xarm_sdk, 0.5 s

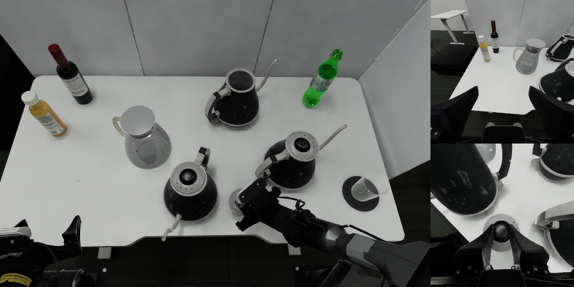R 211 -109 73, 47 43 -77, 68 -74 0, 29. L 113 316 235, 83 7 -55, 8 -100 1, 100. Camera -3 2 850, 45 -4 -89, 0 -100 4
right.set_servo_cartesian([211.0, -109.5, 73.0, -179.9, -39.8, 42.6])
right.set_gripper_position(246)
left.set_servo_cartesian([112.7, 316.3, 234.6, 179.4, -56.5, 5.3])
left.set_gripper_position(842)

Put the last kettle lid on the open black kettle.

right.set_servo_cartesian([224.5, -101.6, 108.8, -180.3, -39.8, 46.7])
right.set_gripper_position(207)
left.set_servo_cartesian([112.7, 316.2, 234.5, 179.4, -56.5, 5.3])
left.set_gripper_position(850)
